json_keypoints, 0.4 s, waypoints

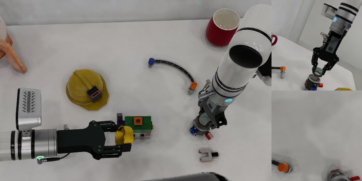R 327 -182 90, -1 0 -100, -96 -27 0, 28. L 285 29 149, 3 -96 -26, -91 -13 40, 50. Camera 98 21 775, 43 -5 -90, -12 -99 0
{"right": {"points": [327.3, -182.6, 210.2, 350.0, -175.6, 90.2, 303.4, -188.5, 90.3]}, "left": {"points": [281.8, 144.6, 180.4, 253.1, 24.2, 162.9, 316.4, 33.6, 134.7]}}

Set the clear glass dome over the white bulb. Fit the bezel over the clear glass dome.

{"right": {"points": [328.0, -181.7, 201.2, 344.4, -176.4, 81.1, 310.1, -185.8, 81.3]}, "left": {"points": [281.7, 144.3, 180.6, 258.4, 24.7, 160.7, 311.0, 32.5, 137.3]}}
